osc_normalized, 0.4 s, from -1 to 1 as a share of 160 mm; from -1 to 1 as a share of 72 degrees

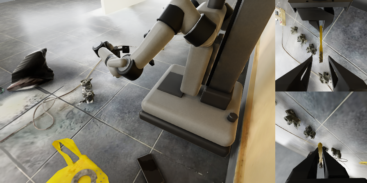R 395 -40 182, 54 -1 -84, -55 75 -36, 11. L 464 35 241, -9 -49 -87, -55 75 -37, 45. Camera -100 738 782, 38 -64 -67, -86 -51 -1

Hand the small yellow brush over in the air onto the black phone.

[0.000, 0.000, 0.000, -0.001, 0.000, 0.002, 1.00, -0.011, -0.044, -0.084, 0.001, -0.004, -0.003, -0.01]
